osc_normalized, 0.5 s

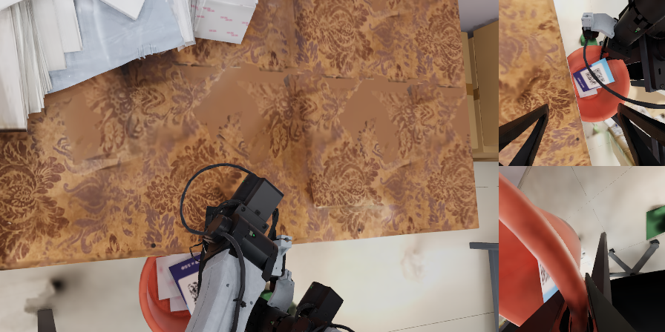R 98 -195 -89, 17 25 -95, -50 -81 -30, 17. L 223 -97 78, -20 -33 -92, -97 20 14, 98. Camera 299 195 856, 9 -41 -91, -5 -91 41

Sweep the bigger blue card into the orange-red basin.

[0.000, 0.000, 0.000, 0.000, 0.000, 0.000, 1.00, 0.000, 0.001, 0.002, 0.002, 0.005, 0.001, -0.99]
